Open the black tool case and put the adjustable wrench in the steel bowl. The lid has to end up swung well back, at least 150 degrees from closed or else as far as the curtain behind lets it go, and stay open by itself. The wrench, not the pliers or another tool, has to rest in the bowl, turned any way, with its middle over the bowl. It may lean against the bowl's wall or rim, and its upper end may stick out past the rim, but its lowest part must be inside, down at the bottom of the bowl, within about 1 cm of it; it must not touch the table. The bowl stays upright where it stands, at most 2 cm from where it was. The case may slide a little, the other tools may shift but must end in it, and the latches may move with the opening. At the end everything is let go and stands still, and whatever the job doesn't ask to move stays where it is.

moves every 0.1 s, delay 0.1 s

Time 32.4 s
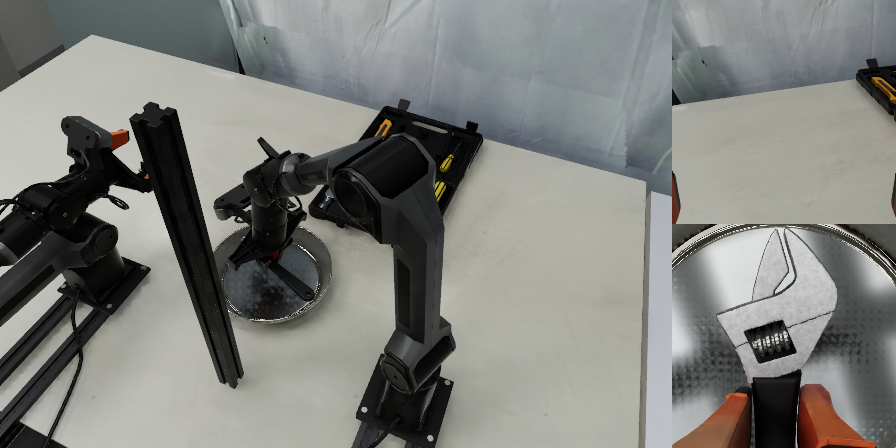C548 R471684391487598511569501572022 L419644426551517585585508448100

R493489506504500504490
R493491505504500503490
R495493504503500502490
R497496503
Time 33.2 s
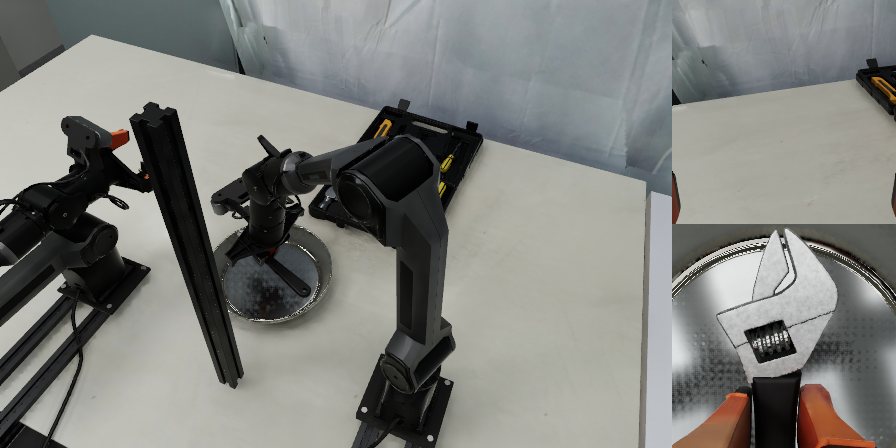C548 R469681392484598515569500572022 L419644426551517585585508448100

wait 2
R498510503498500499490
R497519505497500498490
R496524506497500497490
R497525504496500497490
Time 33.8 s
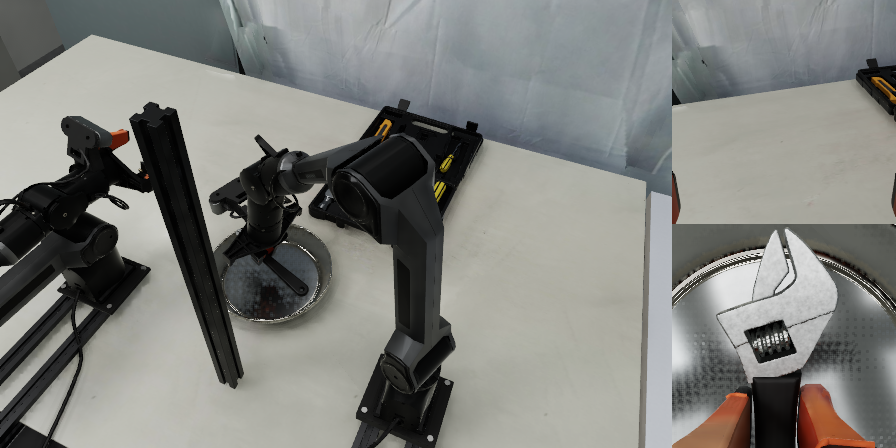C548 R468685394485598514569500572022 L419644426551517585585508448100

R499522501496500497490
R500519500497500497490
R501516499497500498490
R502515499497500498490
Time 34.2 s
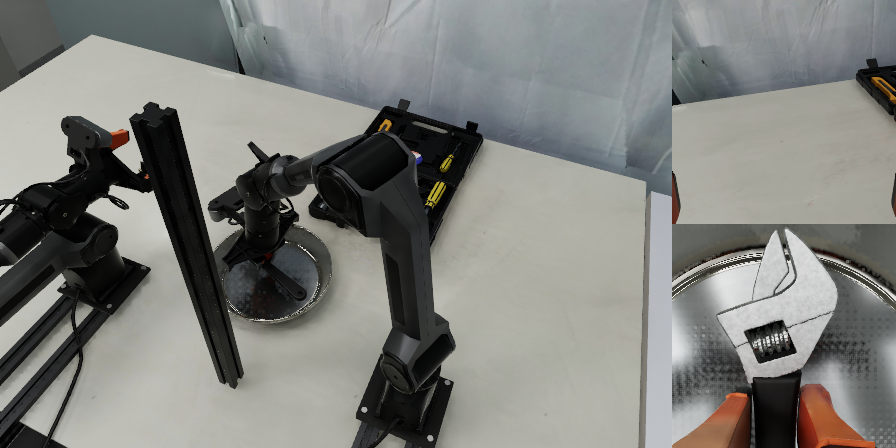C548 R467690394487598512569500572022 L419644426551517585585508448100

R502515499497500498490
R502515499497500498490
R502514498497500498490
R502511498497500498490
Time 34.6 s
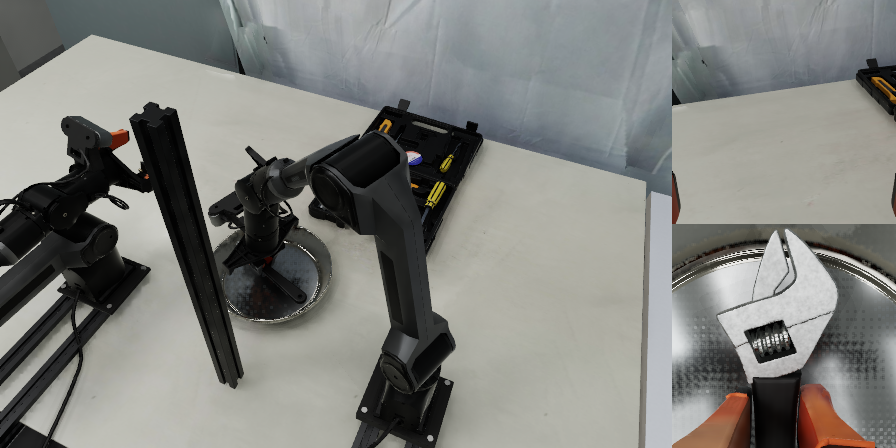C548 R467692394488599511569500573022 L419644426551517585585508448100

R502508498
R502506498
R503506498
R503506497
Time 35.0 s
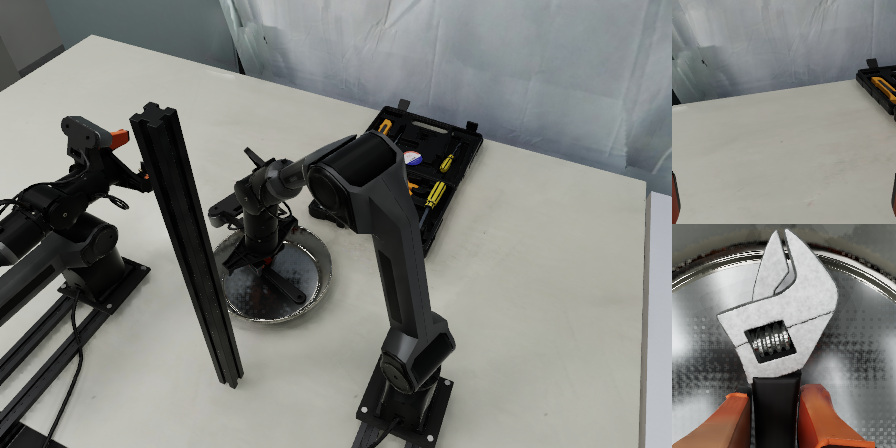C548 R467693394488599510569500573022 L419644426551517585585508448100

R503505497
R502503498
R502502498
R501501499
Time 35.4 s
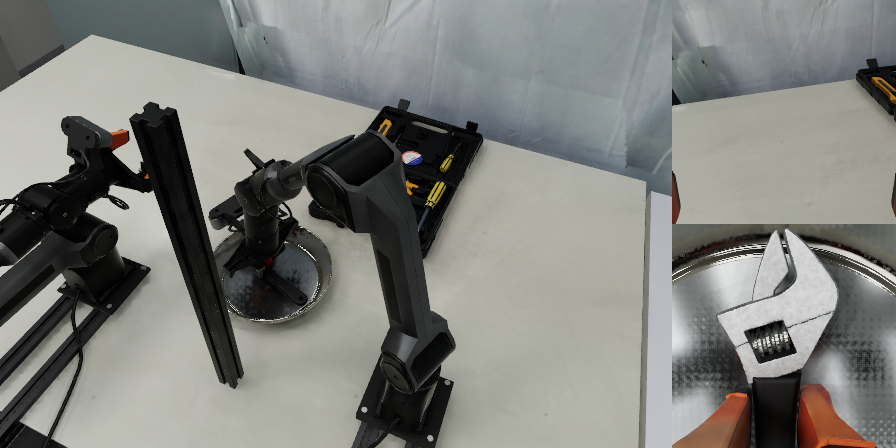C548 R468694394489599509568500573022 L419644426551517585585508448100

hold
hold
hold
hold
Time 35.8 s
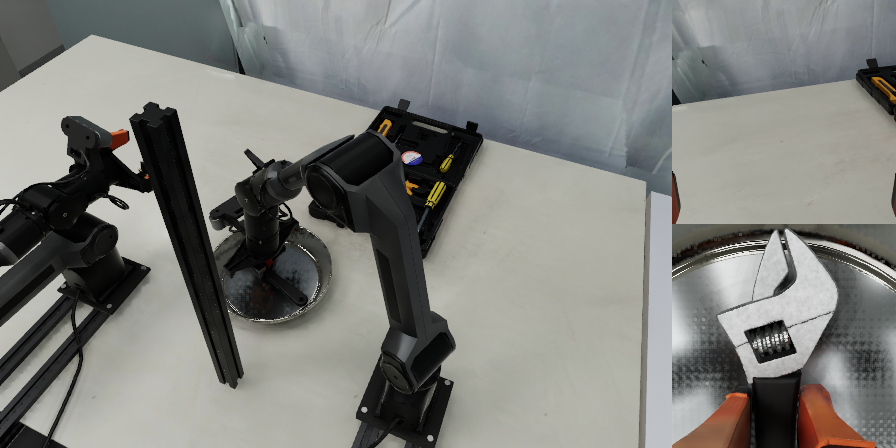C548 R468694394490599509569501573022 L419644426551517585585508448100

R500500500500500500524
R500500500500500500524
R500500500500500500520
hold
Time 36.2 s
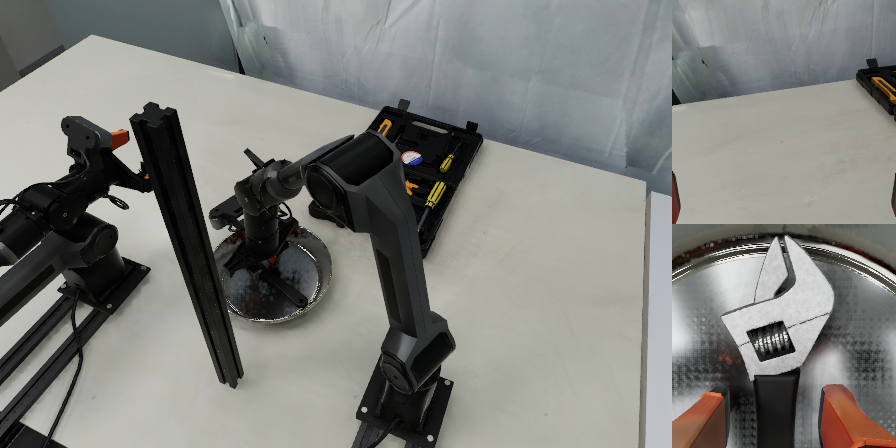C548 R468694394489599509569501573044 L419644426551517585585508448100

R501501499
R501501499
hold
R501486499
R502472498
R508454492
R513442486
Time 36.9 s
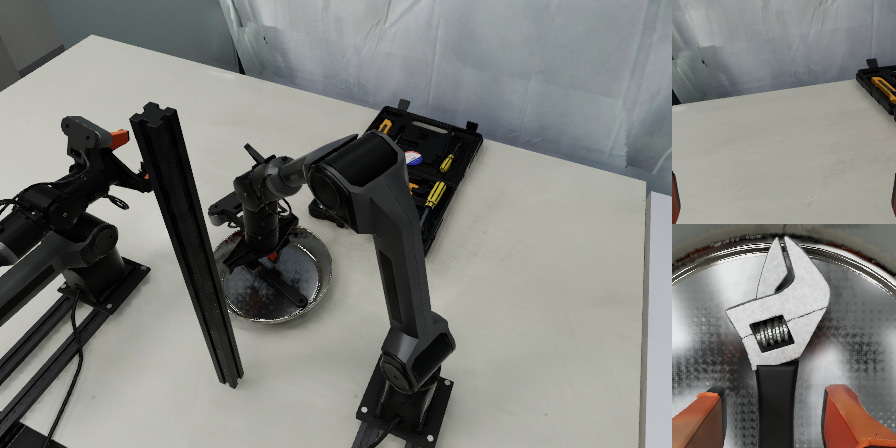C548 R468688394490599509569501573044 L419644426551517585585508448100

R520442479
R524446475
R518466482
R512485488
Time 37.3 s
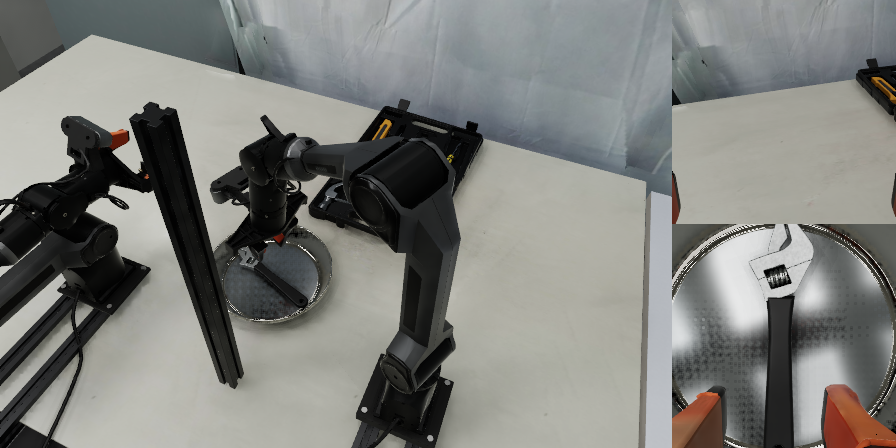C548 R474669388489599510569501573044 L419644426551517585585508448100

R506498494
R503500497
R502500498
R502500498
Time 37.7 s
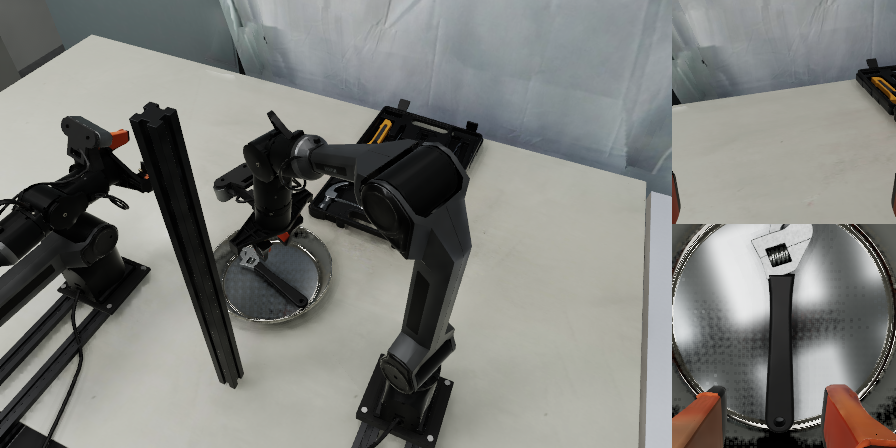C548 R475669387489599509569501573044 L419644426551517585585508448100

R501500499
R501499499
hold
hold
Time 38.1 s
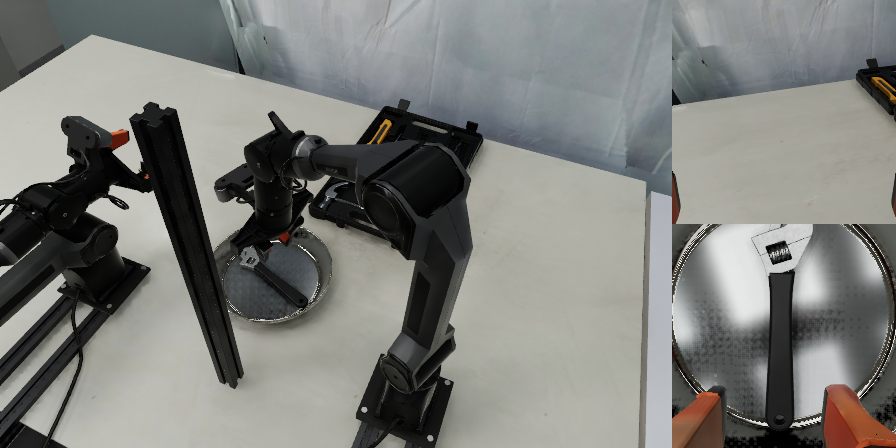C548 R475669386489599509569501573044 L419644426551517585585508448100

hold
hold
hold
hold
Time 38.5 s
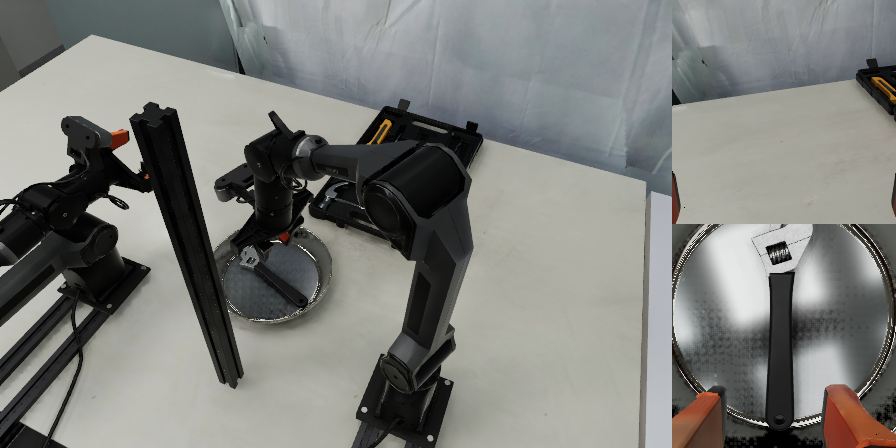C548 R475669386489599509569501573044 L419644426551517585585508448100

hold
hold
hold
hold
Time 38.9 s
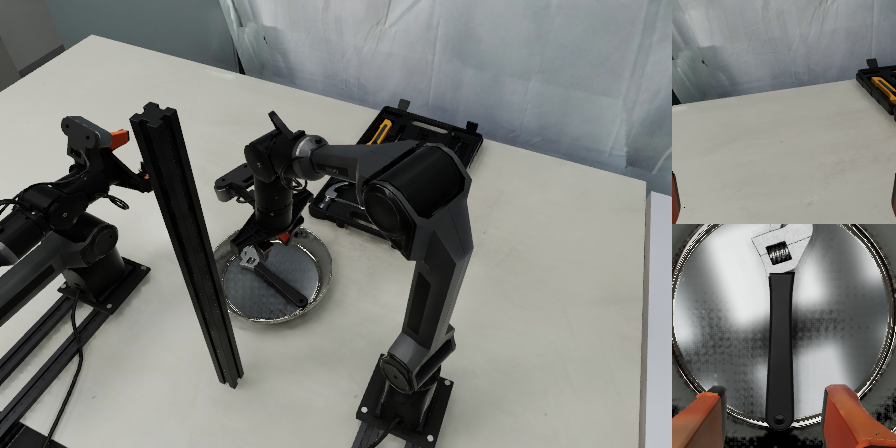C548 R475669386489599509569501573044 L419644426551517585585508448100

hold
hold
hold
hold
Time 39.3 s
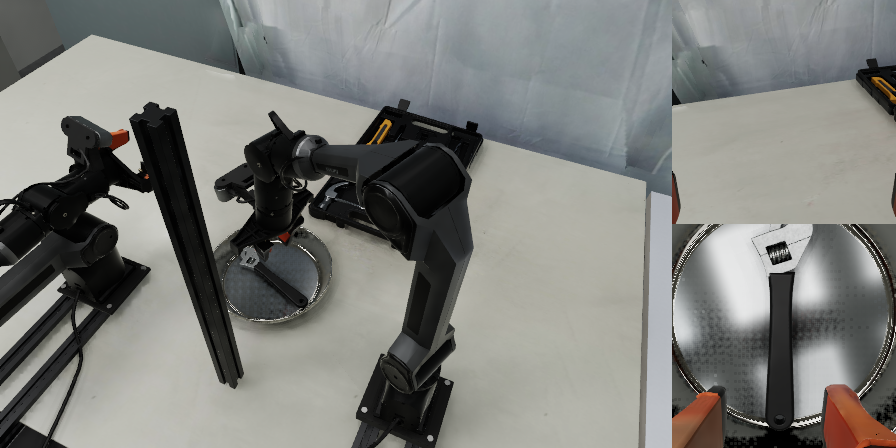C548 R475669386489599509569501573044 L419644426551517585585508448100

done
